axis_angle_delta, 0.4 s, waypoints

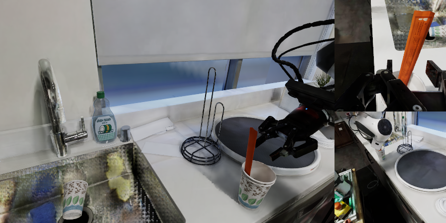R 410 157 192, 2 86 -51, 100 -2 0, 50. Camera 139 556 477, 83 -36 -42, -37 -93 5

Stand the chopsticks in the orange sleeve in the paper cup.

position: -0.6 -4.7 4.7; rotation: 0.16 0.15 0.98 0.9; gripper: 5.0
